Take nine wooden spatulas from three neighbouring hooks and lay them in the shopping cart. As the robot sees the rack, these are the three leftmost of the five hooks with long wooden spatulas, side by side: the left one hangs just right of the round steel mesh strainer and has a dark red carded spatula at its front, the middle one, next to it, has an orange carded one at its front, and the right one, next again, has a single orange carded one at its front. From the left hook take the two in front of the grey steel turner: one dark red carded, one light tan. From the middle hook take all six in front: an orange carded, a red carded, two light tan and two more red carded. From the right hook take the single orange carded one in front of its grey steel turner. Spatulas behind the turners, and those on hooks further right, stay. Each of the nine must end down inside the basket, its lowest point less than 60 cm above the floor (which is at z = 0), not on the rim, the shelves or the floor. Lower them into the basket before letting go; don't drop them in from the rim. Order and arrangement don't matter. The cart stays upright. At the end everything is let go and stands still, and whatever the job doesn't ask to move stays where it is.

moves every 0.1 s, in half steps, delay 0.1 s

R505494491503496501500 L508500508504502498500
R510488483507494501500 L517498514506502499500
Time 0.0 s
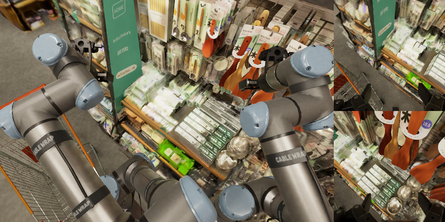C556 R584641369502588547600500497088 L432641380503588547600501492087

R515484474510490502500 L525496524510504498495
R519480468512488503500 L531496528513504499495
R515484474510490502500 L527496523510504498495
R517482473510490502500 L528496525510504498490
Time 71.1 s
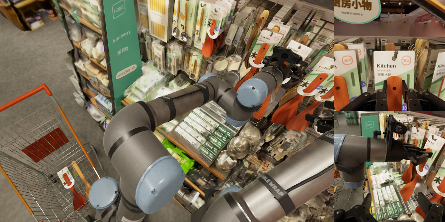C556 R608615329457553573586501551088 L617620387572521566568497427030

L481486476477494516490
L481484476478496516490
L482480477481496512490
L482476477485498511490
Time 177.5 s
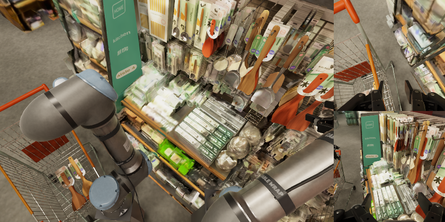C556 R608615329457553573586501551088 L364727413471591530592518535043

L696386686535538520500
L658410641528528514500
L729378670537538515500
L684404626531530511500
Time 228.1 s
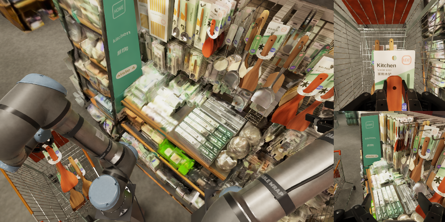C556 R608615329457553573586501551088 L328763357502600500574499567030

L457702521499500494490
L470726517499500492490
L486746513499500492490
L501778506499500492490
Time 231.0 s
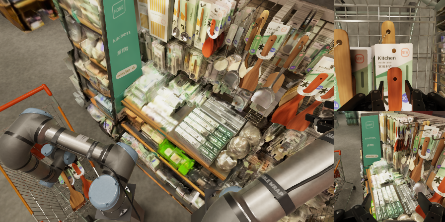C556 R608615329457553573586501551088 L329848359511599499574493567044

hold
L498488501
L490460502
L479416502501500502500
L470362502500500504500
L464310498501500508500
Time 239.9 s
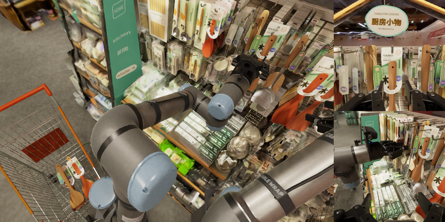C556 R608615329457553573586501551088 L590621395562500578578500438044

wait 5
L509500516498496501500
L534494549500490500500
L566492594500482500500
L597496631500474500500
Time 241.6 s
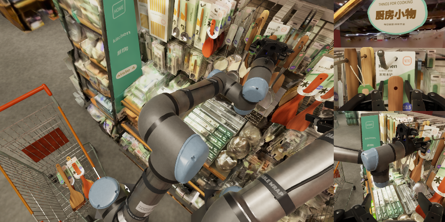C556 R608615329457553573586501551088 L610620421546499589589500454044

L503504503
L503504501
hold
hold
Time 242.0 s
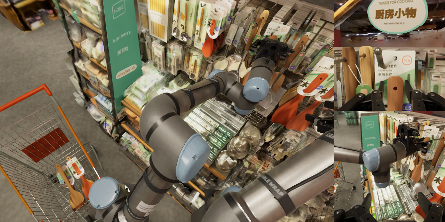C556 R608615329457553573586501551088 L610620421545499589589500455044

hold
hold
hold
L500500500500500500460
L500500500500500500460
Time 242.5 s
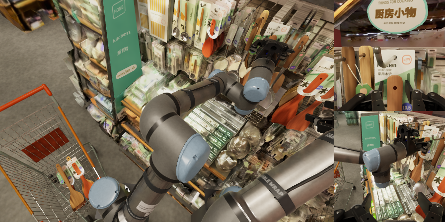C556 R608615329457553573586501551088 L610620421545499589589500455044

L500500500500500500460
L500498500
L500498500500500500470
L500498500500500500470
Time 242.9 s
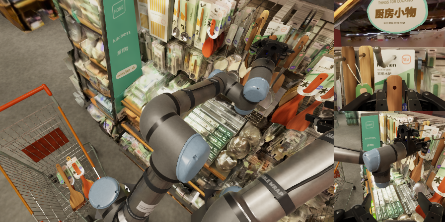C556 R608615329457553573586501551088 L610620421545499589589500455030

L500498500500500500470
L500498500
L500498500
hold
L499500498
L492494492498500501490
L487490484495502504490
L479490476493502505490
L474494470493502505490
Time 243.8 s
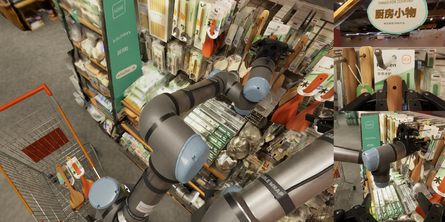C556 R608615329457553573586501551088 L610620421546500589589501454030

L473496466493502505490
L470498465495502504490
L469500463495502504490
L469500463495502504490
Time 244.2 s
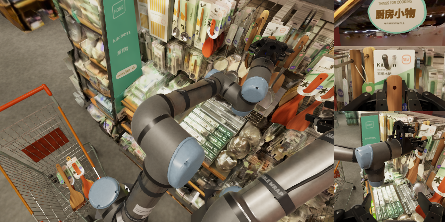C556 R608615329457553573586501551088 L607619417546504589589501454030

L468500461495500504490
L468500461493500505490
L469500463491502508490
L471500467487504510490
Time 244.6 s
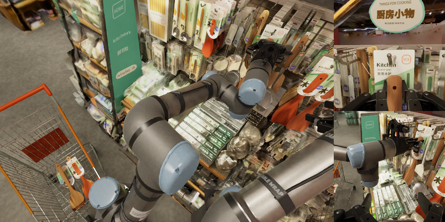C556 R608615329457553573586501551088 L603619412547506588588502453030

L474500470482504514490
L475500472479506518490
L475500476478506520490
L475500476476506521490
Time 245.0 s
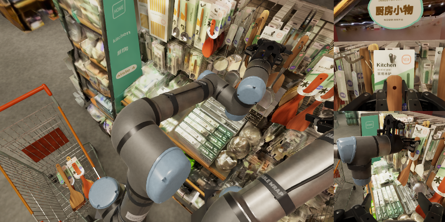C556 R608615329457553573586501551088 L600619408548515587587504451030

L475500476476506521490
L475500476476506521490
L475496478478506520490
L475494478480504519490
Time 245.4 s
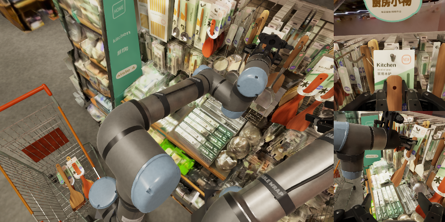C556 R608615329457553573586501551088 L597618405548527583585507448030

L479488481483504516490
L480484483486502513490
L482480484489502509490
L483478486492502506490
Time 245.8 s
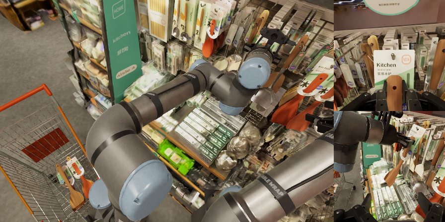C556 R608615329457553573586501551088 L595617402547537580584509446030

L482478484
L481478482
L478482479
L474486474
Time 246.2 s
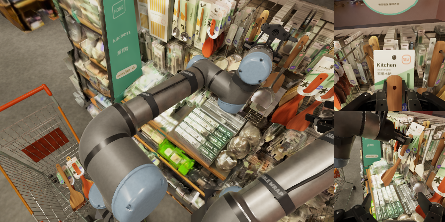C556 R608615329457553573586501551088 L593614400547540579583509445030

L471492469
L470496465
L469498463
L469500463
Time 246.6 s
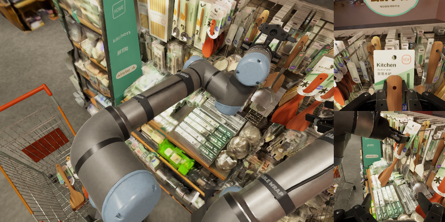C556 R608615329457553573586501551088 L590613397547540578583509445030

L469500463
L469500463
L475500472
L477500473
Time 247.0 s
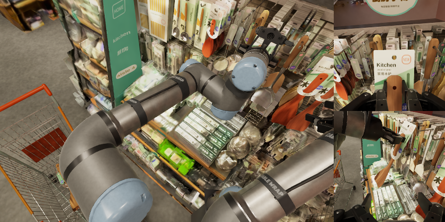C556 R608615329457553573586501551088 L586613392547540578583509445030

L478500474
L482500477
L482500477
L482500479
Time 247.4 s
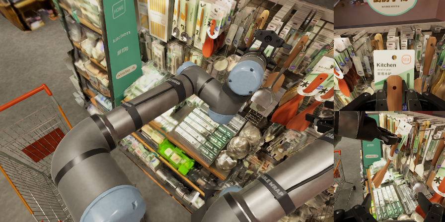C556 R608615329457553573586501551088 L583613389547540578583509445030

L482502479
L483502481
L484502483
L487500484
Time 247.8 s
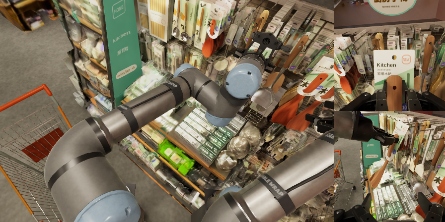C556 R608615329457553573586501551088 L581613387547540578583509445030

L487500486
L488500488
L491502489
L491502489
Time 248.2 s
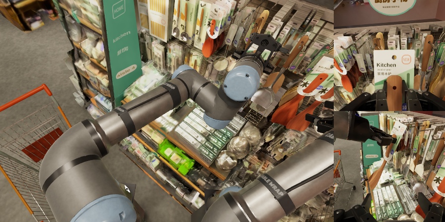C556 R608615329457553573586501551088 L580612385547540578583509445030

L492502491
L492502492
L492502492
L493502494
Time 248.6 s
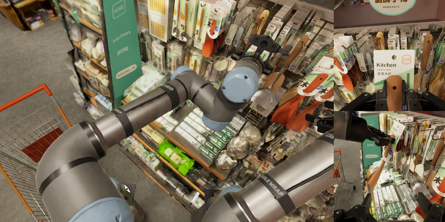C556 R608615329457553573586501551088 L579612384547540578583509445030

L495502493
L495502493
L495502493
L495502493
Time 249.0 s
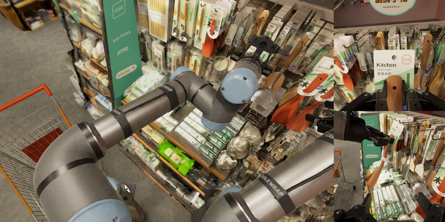C556 R608615329457553573586501551088 L578612383547540578583509445030

L495502493
L493502494
L493502494
L493502494
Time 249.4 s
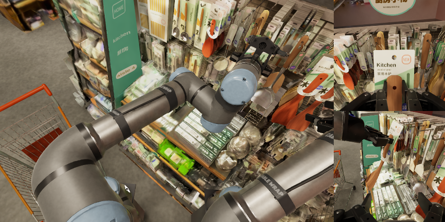C556 R608615329457553573586501551088 L578612382547540578583509445030

L496502495
L497502497
hold
hold
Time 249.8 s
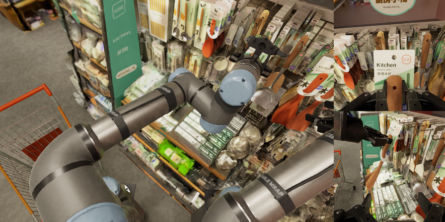C556 R608615329457553573586501551088 L577612381547540579583509445030

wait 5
L496504506501498502490
L487512525499496503490
L468528553499492507490
L443548591496486510490
L414570630494480516490
L381592666489474520490
L346612694486468523490
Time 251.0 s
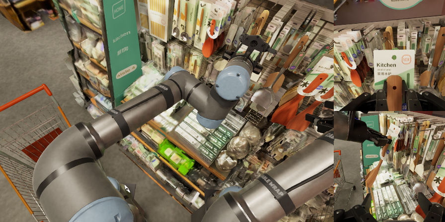C556 R608615329457553573586501551088 L571617391541543580586511450030

L369592658487474521490
L338606671485470521490
L300622683480464524490
L332600647484470518490
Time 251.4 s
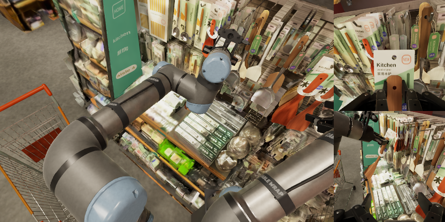C556 R608615329457553573586501551088 L554629412527550582590517460030

L287620662478466520490
L335592618485474515490
L280614632479468518490
L328590597484476513490
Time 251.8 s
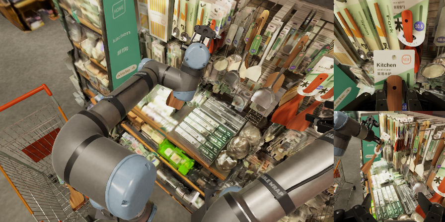C556 R608615329457553573586501551088 L531642430512558581593521471030

L264616614476468515490
L314592583481476510490
L244620594473466514490
L299594568478474509490
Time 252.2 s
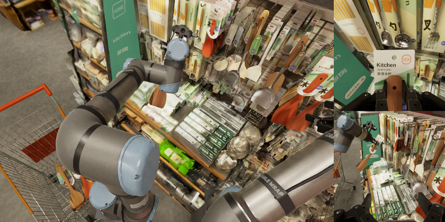C556 R608615329457553573586501551088 L507654443499565576595525480030

L229624567472466510490
L287596547477474508490
L217624540470466506490
L280598524478472505490
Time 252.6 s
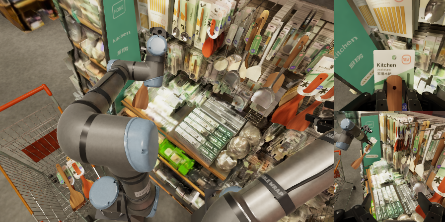C556 R608615329457553573586501551088 L479667451487572568596527489030

L210626508471464504490
L274598500477472501490
L210626478470464500490
L277596475476472499490
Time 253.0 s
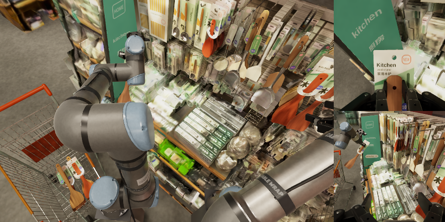C556 R608615329457553573586501551088 L448680453478578558596528499030

L217624447470464495490
L282596452477472497490
L227620416471464493490
L292594430477472492490
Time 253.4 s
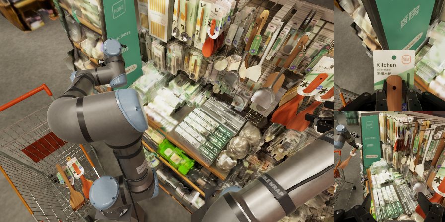C556 R608615329457553573586501551088 L418693449471584546596528509030

L245616391473466488490
L306590411478474490490
L265612367474466485490
L322586393482474488490
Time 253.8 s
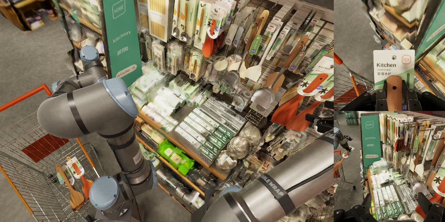C556 R608615329457553573586501551088 L390705439469589533595526518030

L289606351478466483490
L341582381484474487490
L314600338481466482490
L361578372485474485490
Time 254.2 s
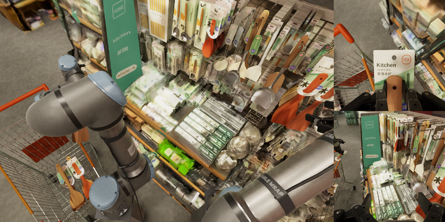C556 R608615329457553573586501551088 L367716424471593521593522528030

L341594331482468479490
L335604296483464475490
L368586328487470479490
L368594302488466477490
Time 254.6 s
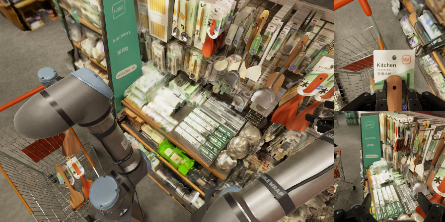C556 R608615329457553573586501551088 L347727404476597511590518539030

L378594289489464474490
L408574330491472480490
L416576318492470477490
L429574317494470476490
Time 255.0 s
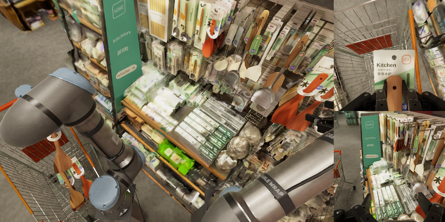C556 R608615329457553573586501551088 L333737381484599504586511550030

L436574314496470476490
L447570320497470477490
L461562341498474479490
L472550368499478483490
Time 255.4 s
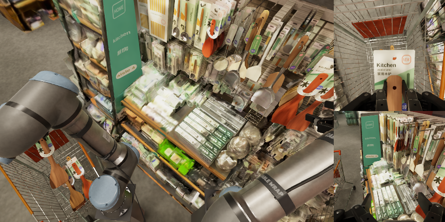C556 R608615329457553573586501551088 L325745360493600501580505560030

L482538406499484487490
L489524439501490491490
L496516465500494496490
L498508481
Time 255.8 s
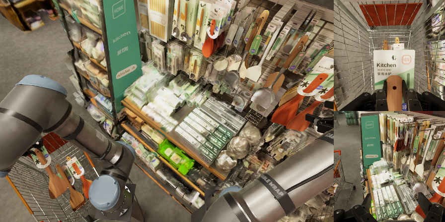C556 R608615329457553573586501551088 L322750347499600500575501566030

L500506489
L499504494
L498502496
hold
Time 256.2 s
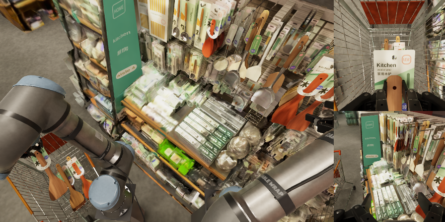C556 R608615329457553573586501551088 L322751346500600500574500567030

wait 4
L494508502
L482528503
L466562506499500498490
L447606507497500497490
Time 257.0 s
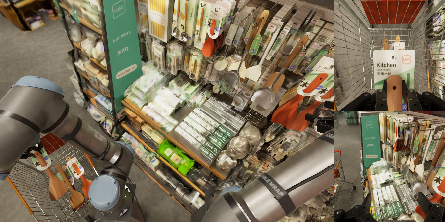C556 R608615329457553573586501551088 L321752346500600500574500567030

L431652507
L424698506496500495490
L426738505494500496490
L446696501
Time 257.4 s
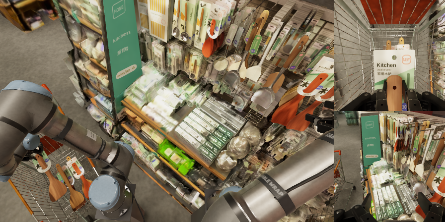C556 R608615329457553573586501551088 L313769347501600499574500567030

L456718499496500495490
L472740495496500495490
L485770491496500495490
L494718492
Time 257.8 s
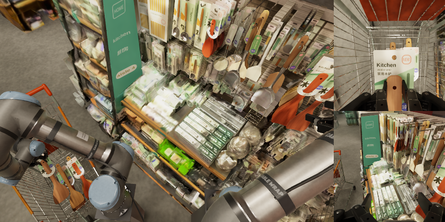C556 R608615329457553573586501551088 L307795347503600497574500567030

L510724487495500498490
L522718484495500498490
L532714482
L538694482497500497490
